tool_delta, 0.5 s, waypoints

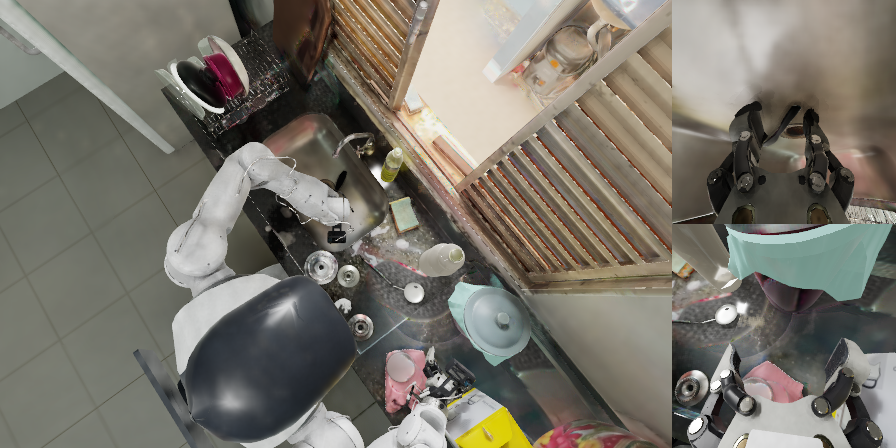R 329 1085 -195, 51 58 64, 78 1 -63, 120. L -13 1355 310, -1 98 20, -100 0 -2, 53. Camera 1222, 0 98 19, 100 0 0

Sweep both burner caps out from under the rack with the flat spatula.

L500499500500500500471
